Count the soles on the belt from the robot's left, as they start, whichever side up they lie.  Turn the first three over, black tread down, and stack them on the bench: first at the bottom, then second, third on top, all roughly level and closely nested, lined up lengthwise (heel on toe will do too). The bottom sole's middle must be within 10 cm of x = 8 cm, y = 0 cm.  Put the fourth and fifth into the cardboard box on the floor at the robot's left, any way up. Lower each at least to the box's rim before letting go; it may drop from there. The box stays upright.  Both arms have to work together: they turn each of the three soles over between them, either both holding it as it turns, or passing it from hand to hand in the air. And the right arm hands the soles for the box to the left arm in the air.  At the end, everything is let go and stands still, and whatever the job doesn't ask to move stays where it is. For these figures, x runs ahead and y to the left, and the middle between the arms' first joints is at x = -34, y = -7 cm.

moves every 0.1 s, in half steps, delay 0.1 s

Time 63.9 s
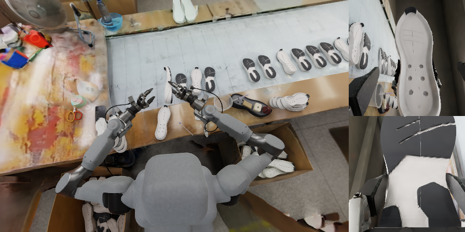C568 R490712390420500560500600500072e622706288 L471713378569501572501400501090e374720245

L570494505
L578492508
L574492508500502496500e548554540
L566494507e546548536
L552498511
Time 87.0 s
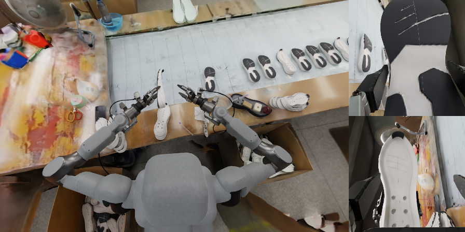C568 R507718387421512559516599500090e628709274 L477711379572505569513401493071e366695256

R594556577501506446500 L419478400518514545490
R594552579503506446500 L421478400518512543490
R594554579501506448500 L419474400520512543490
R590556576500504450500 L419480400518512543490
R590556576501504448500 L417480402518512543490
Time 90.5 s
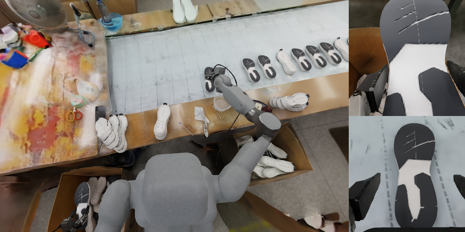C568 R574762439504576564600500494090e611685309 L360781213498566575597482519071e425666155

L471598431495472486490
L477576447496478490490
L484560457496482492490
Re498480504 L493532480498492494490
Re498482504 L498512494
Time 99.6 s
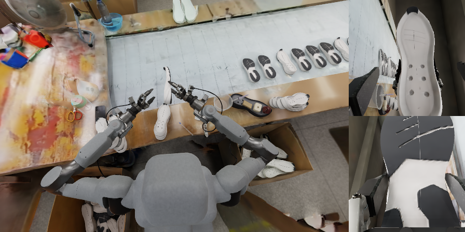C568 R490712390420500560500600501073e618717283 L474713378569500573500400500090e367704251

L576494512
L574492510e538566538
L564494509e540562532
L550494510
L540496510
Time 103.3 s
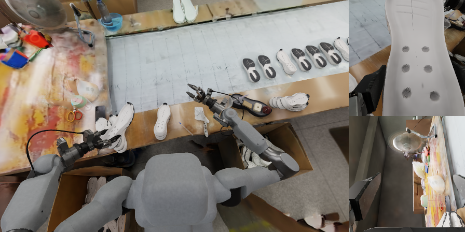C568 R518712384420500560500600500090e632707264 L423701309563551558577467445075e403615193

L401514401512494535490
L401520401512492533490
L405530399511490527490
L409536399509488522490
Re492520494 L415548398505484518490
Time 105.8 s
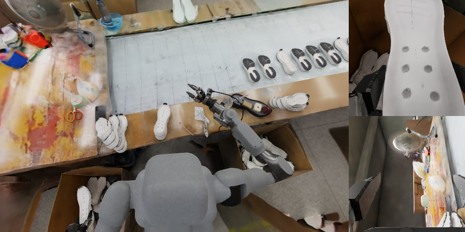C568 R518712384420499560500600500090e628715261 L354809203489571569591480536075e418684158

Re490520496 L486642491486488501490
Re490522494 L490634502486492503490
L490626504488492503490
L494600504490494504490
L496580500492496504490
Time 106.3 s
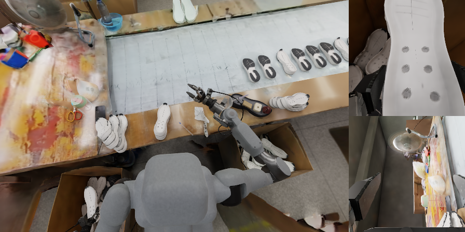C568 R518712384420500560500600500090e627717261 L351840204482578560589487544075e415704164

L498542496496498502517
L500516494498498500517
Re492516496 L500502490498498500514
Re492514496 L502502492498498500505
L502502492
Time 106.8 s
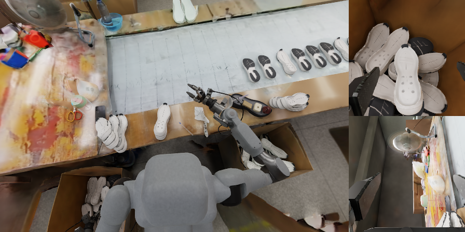C568 R518712384420500560500600500090e627718260 L350844205481578559589489544090e414710167

L502504492
L502504492
L502502494
hold
hold
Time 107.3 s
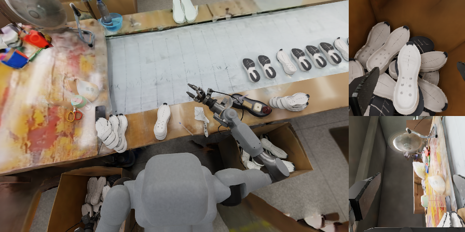C568 R518712384420500560500600500090e626719260 L350845204480579558589489545090e415708166

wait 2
L504476498502500498500
L506452496506502496500
L506418492508504496500
L506398492510504496500
L508380490512506497500
L510374490512506497500
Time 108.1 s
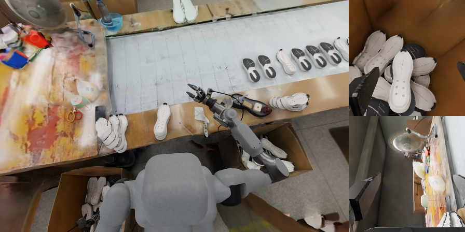C568 R518712384420500560500600500090e626719260 L352828203484575564589482542090e416698161

L509378488510506496500
L508386490510506494500
L504412494508504496500
L502434494506504498500
L504464498
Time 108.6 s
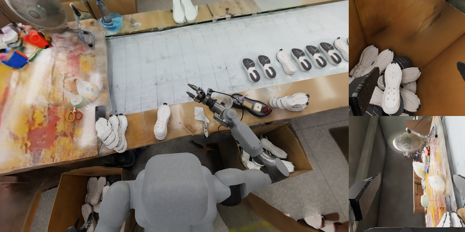C568 R518712384420500560500600500090e626719260 L355800201491569572590475536090e420681156

L498488500
L500498502
hold
hold
hold
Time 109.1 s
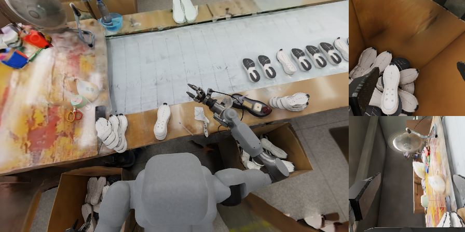C568 R518712384420500560500600500090e626719260 L355799200491569572590475536090e420679156

hold
hold
hold
hold
hold
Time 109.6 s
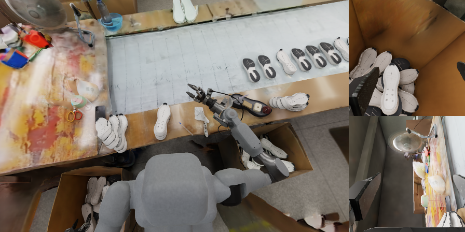C568 R518712384420500560500600500090e626719260 L355798200491569572590475536090e420679156

hold
hold
hold
hold
hold
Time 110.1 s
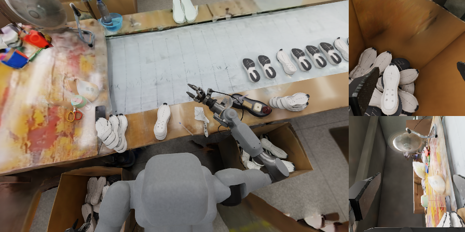C568 R518712384420500560500600500090e626719260 L355798200491569572590475536090e420679156

done
